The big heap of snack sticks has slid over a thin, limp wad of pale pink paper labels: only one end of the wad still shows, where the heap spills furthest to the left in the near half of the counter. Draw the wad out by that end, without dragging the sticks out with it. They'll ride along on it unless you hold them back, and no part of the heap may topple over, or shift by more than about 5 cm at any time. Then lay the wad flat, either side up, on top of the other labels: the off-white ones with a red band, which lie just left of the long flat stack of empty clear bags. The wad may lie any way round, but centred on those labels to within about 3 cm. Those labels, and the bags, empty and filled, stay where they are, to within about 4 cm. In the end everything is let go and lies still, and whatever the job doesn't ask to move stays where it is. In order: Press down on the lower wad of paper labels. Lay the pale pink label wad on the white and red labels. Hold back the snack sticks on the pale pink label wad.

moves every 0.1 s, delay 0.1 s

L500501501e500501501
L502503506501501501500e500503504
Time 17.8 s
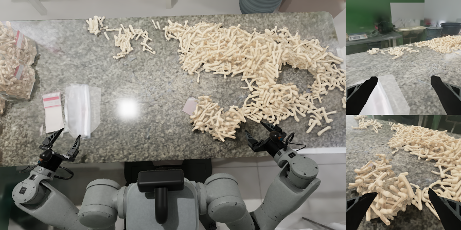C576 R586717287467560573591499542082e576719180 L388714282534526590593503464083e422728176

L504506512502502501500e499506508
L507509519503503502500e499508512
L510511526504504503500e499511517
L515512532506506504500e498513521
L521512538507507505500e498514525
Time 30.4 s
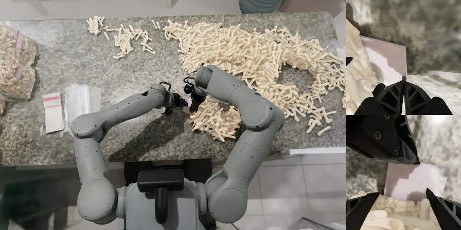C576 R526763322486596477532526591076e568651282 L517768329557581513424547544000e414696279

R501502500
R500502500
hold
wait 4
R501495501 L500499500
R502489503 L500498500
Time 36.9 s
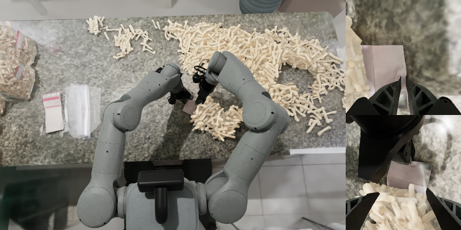C576 R530749327471592473532536588076e569647281 L518768328537591478422542545010e453670288

R493511494502502504500 Le505495499
R494513494501501504500 Le506494499
R494514493501501504500
R496509495
R496509494500501501500
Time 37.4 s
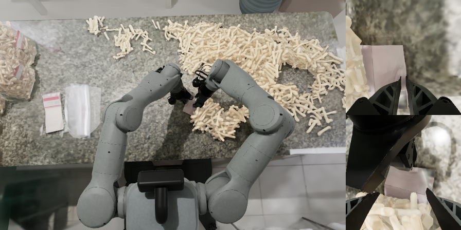C576 R527754325464591478532534588076e574650279 L518768328536591478422542546010e454669288

R496512495501501501500
R497514493500501502500
R496514493
R497510495
R498504496 L494499504502500501491
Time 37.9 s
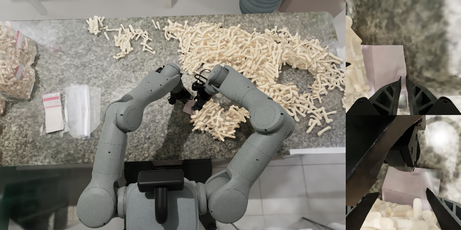C576 R526760323462590480533534588076e576652279 L518768328537590478422543545010e454668287

R499501499 L489499507503500503491e502491499
L485498509502500504491e502491499
L485498510503500504491
L485498509503500504491
L483498510503499504491
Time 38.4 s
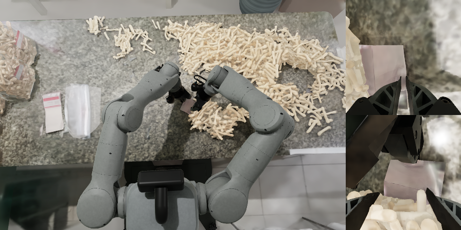C576 R525760323461590479532534588076e576653279 L514767330533592481421539547010e455666287

R501502498 L481498512504499504491
R502502498 L480499513504499504491
R503502498 L477499515504499506491
R505503498 L474500516504499507491
R506504497 L471500517505499507491
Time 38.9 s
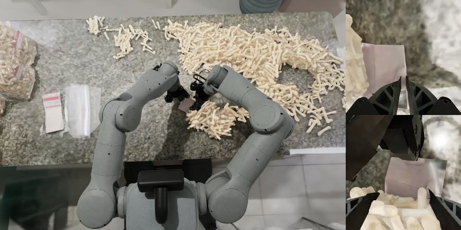C576 R523759324460589480532534589076e575653279 L512766332532593483420536547010e454663287

R507504497 L468500519505499508491
R508505497 L465500520506499509491
R509506496 L463500521506499509491e499491499
R510507496 L460500522506499510491e499491499
R512508495499501497500 L461501522506499510491
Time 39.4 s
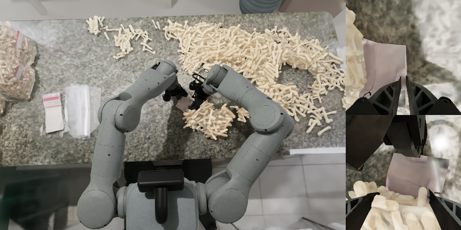C576 R521758324458589481531534589075e575652279 L509765334530594485419533548010e453661287

R514509494499501497500 L459500522506499510491
R515510494498501496500e498497501 L456499524507498510491
R515510494498501495500e496497502 L452498526507498511491
R518512494498501495500 L450497526507498511491
R520513493497501495500 L449497526507498511491
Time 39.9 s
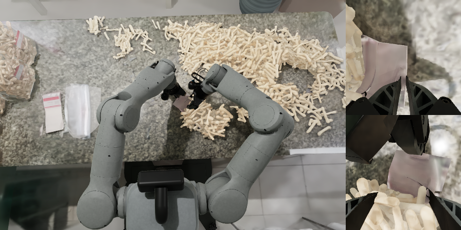C576 R519756325456588482530533590075e574651279 L506764335528595488418530549010e454658286

R521514492497501494500 L445497528507497512491
R521515492497502494500 L441497530507497512491
R521515492497502494500 L439497531507498512490
R521515491497501494500 L434496533507498511490e488491500
R521515491497501494500 L434497532507499510490e488492500
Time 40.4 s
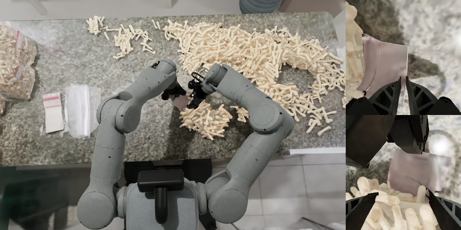C576 R519756326456588482529533590075e574651279 L505762336525596491416526548010e455656286

R521515491497501494500 L434497532506499510490
R521515491497501494500 L434498532506499510490
R521515491497501494500 L434498532505498510490
R521515491497501494500 L433498532505498510490
R521515491497501494500 L434500531505498509490
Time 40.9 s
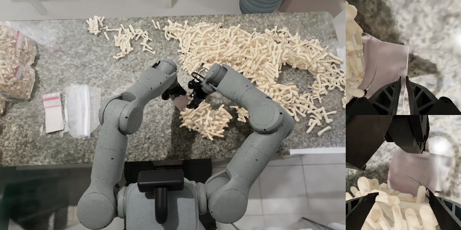C576 R519756326456588482529533590075e574651279 L505762336524597492416525549010e457654285

R522516491497501494500 L434500530506499509490
R522516491497501494500 L434500530505499509490
R522516491497502494500 L435499530505498510490
R522516490497502494500 L435500529505498510490
R522516490496501494500e498500501 L435500529505498510490
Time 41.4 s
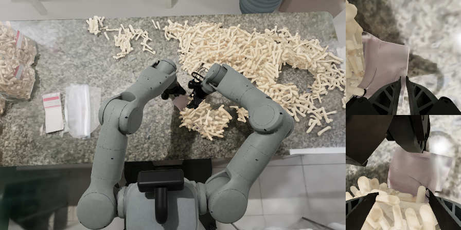C576 R519756326456588482529533590074e574651279 L505762337524597492416525549010e457654285

R522516490496501494500e497500502 L435500529505499510490
R522516490497501493500 L435500529505499510490
R500500500500500500500 L500500500500500500490
hold
R503502499 L499502501
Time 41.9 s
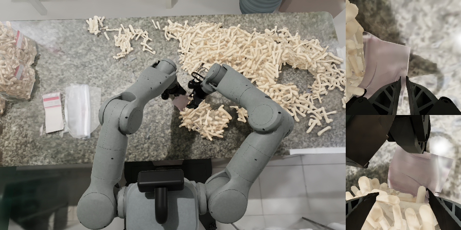C576 R518756326455588482529533590074e573650279 L505762337524597492416525549010e457654285

R503503499 L498502502
R503503499 L498502502
R503503499 L498501502
R503502499 L497500502
R503502499 L497500502
R503502499500500499508 L498501501
R504502499500500499508 L499501501
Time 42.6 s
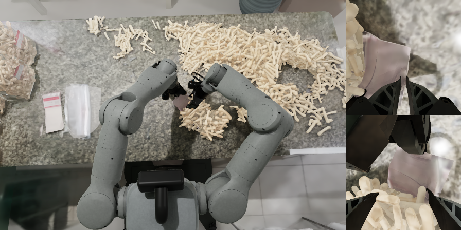C576 R518756326455588482529533590077e573650279 L505762337524597492416524549010e457655285

R504502500500500499505 L500502500
R504502500 L501504500500500499491
R504503500 L501505500
R504503500 L501505499
R504503499 L502504499499500499491
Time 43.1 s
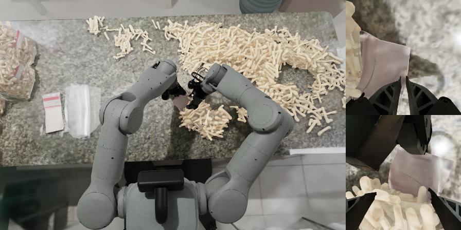C576 R518756326455587482529533590081e573650279 L505763337524597493416524549010e457656285

R504502499 L502504499e495507503
R504502499 L502503499e494506502
R504502499 L502502498499500498491
R504502499 L502502498
R503502499 L503503498
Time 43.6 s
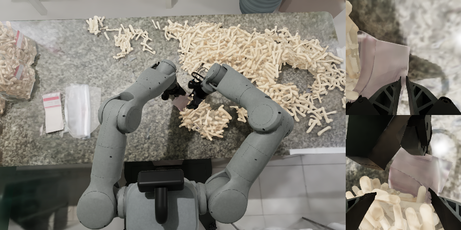C576 R518756326455588482529533590081e573650279 L505765337525597492416526548010e455658286

R503503499 L503503498
R504502499 L503503498499500498491
R504502499 L503503498
R503502499 L503503498
R503502499 L503503498
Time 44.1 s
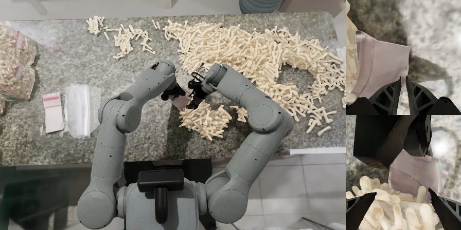C576 R518756326455588482529533590081e573650279 L505766337526596491417527548010e455659286

R504502499 L503503498
R504502499 L503503498499501498491
R503502499 L503502499
R503502499 L502501498
R504502499 L502500498
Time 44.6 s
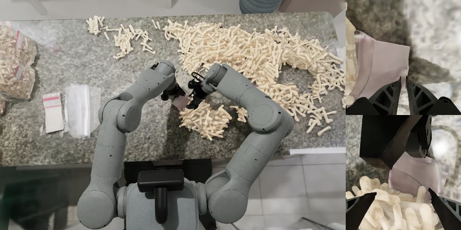C576 R518756326455588482529533590081e573650279 L505767337527596490417528548010e454660287

R504502499 L502500499
R503502499 L502500498
R503502499 L502500498
R503502499 L502500499
R503502499
R503502499
R503502499
R503502499
R503502499
R503502499
R503502499
R502502499
R502502499
R502502499
R502502499
R505496501
R507491502
R506493502
R505491504 L498501501
R505487505 L497501501
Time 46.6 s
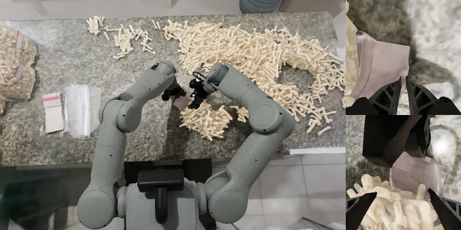C576 R520754325456588481529534590081e574649279 L506767336528595490418530548010e454660287

R504489505 L498500501
R498493504
R497496502
R497497502
R497497502
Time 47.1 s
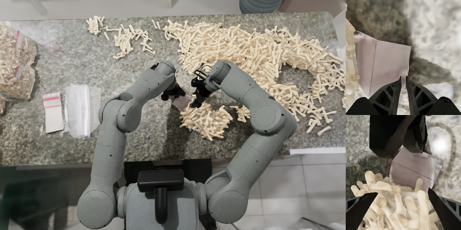C576 R522752326457588481530534589081e574648278 L505767337527596490417529548010e454660287

R497497502
R498497502
R498498501
R498498501
hold
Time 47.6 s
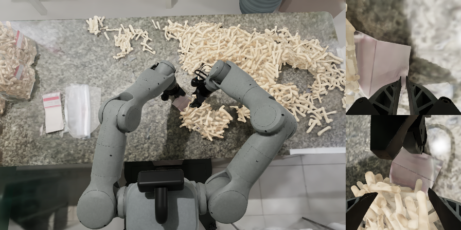C576 R522752326457588481529533590081e575648278 L505767337527596490417529548010e454660287

hold
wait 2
R495502501506505497500
R490504502511510494500
R487504496512510494500
R488504496513509494500
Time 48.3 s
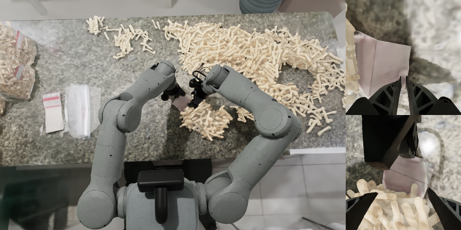C576 R520753329461592496540521589081e577645275 L505767337527596490417529548010e454660287

R491508494512507493500
R492511493511505493500
R494510493508503495500
R496511492508503496500
R497513493509504495500e503509502
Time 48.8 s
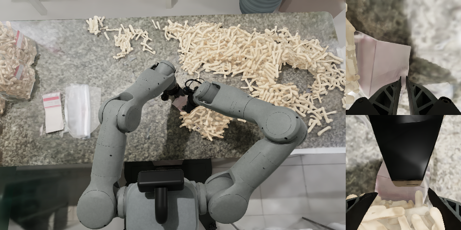C576 R517756328472594520552497585081e580644272 L505767337527596490417529548010e454660287

R496515490508503494500
R502510491503501495500
R508505491497498496500
R511501495497498497500
R512501497498499496500
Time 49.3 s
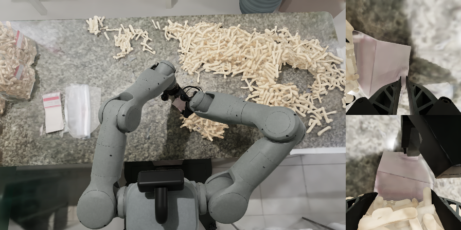C576 R517760325480594527553487584081e580646273 L506767337528596490417529548010e454660287

R512502496497499496500
R511501497497499497500
R511501498498500497500
R510501498498500497500
R509502498498499497500
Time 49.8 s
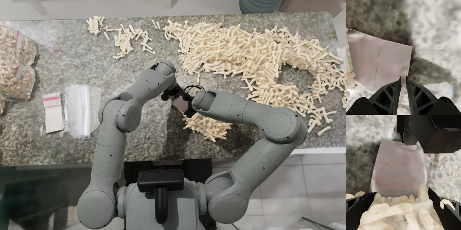C576 R522760324484596523551488585081e580644272 L506767337528596490417529548010e454660287

R509502498498499497500
R509501498499499497500
R508501498
R507502498498500498500
R506502497
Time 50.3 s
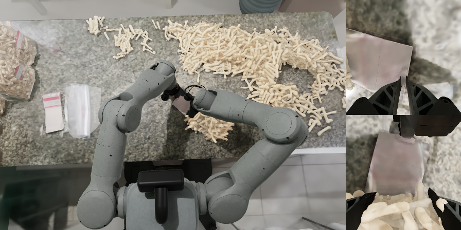C576 R524760323487597521550488586081e579643272 L506767337528596490417529548010e454660287

R506502498
R506502498499499498500
R506502498
R506502498
R506501498499500498500
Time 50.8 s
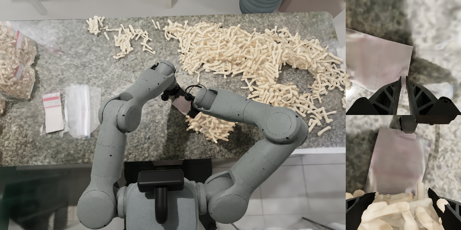C576 R526760323488597520549489587081e579643272 L506767337528596490417529548010e454660287

R506501498
R505502498
R505502498499500498500
R506502498
R506501498498499498500
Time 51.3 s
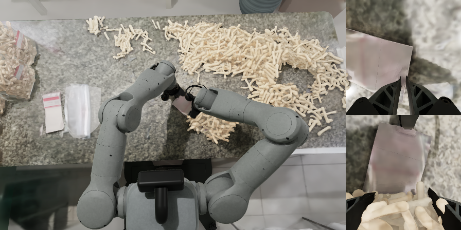C576 R527760322489598519548489587081e579642271 L506767337528596490417529548010e454660287

R506501499
R506501500
R505502499
R504502499
R503502499
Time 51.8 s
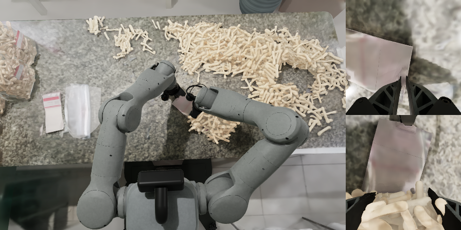C576 R528760322490598517548490587081e579642271 L506767337528596490417529548010e454660287

R503501499
R503501499
R503501499
R502501499
R501501499
hold
L495500503500500501491
L490500506501500502491
L486500509502500503491
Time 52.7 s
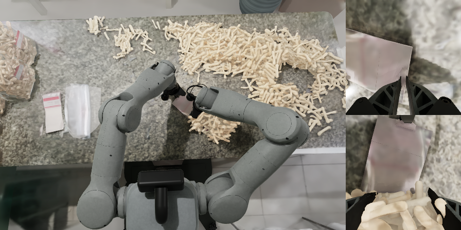C576 R529760322490598517548489587081e579642271 L505767337528596490417529548010e454660287

L482500511502500503491
L482499512501500503491
L484499511501500503491
L484500510502501503491
L486500508
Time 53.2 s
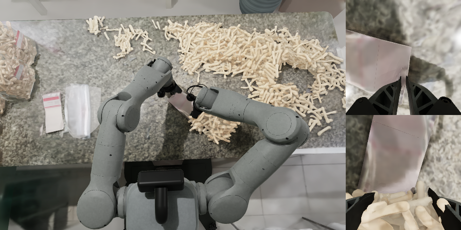C576 R529760322491598517548489587081e579642271 L499766341524597492417525550010e453661287

L485499509501500502491
L484499509502500503491
L483498510502500503491
L483497510502500503491
L483497511502500503491
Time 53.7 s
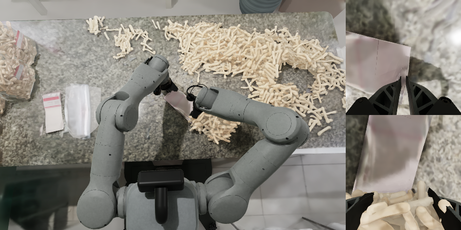C576 R529760322491598517548489587081e579642271 L493766345521598493417521551010e452661287

L484497509501500503491
L485497509501500503491e503498499
L487498508e504498499
L487497507502499503491
L486495507503499503491
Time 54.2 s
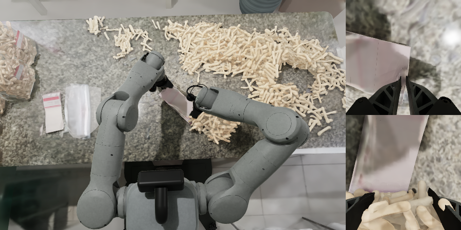C576 R529760322491598517548489587081e579642271 L487764349517598495416517551010e452661287

L486494507503499503491
L485493509503498503491
L486493508503498503491
L486493508503499503491
L486493508502499502491
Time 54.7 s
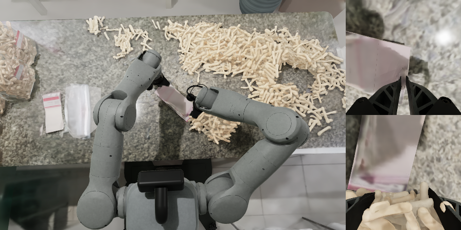C576 R529760322491598517548489587081e579642271 L481762352512599500414511550010e451658287

L487494507502499502491
L487493506502498502491e503492498
L488491505502498502491e504490497
L487490505502499503491
L488490504503499503491
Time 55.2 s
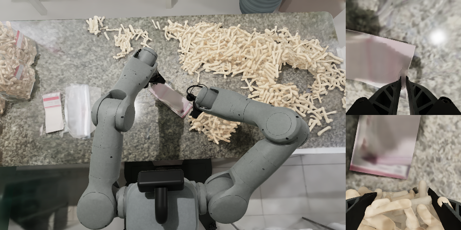C576 R529760322491598517548489587081e579642271 L474759355509600503413506548010e451655286

L487490504503498503491
L487490504502498502491
L487490505502498502491
L488492504502498502491
R498498502 L490490502502498501491
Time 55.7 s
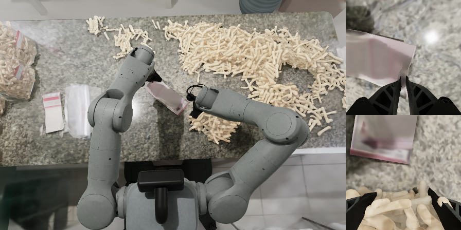C576 R529760322491598517548489587081e579642271 L469755356504600507411501546010e450650285

R495496503 L491488499501497500491
R493494504 L490486499501496500491
R493493505 L490486499502496500491
R493493505 L490486498502497500491
R493493506 L490486498501497500491
